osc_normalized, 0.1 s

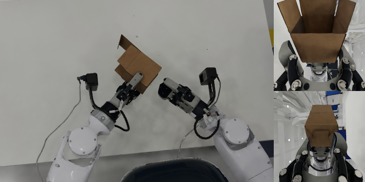R 461 -91 189, 72 68 10, -2 17 -99, 46. L 484 -12 202, 66 -74 -13, 3 -15 99, 90. Camera 196 39 1297, 23 -4 -97, -17 -99 0

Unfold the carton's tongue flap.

[0.016, 0.011, 0.002, 0.000, 0.000, 0.000, 0.21, 0.000, 0.000, 0.000, 0.000, 0.000, 0.000, 0.15]
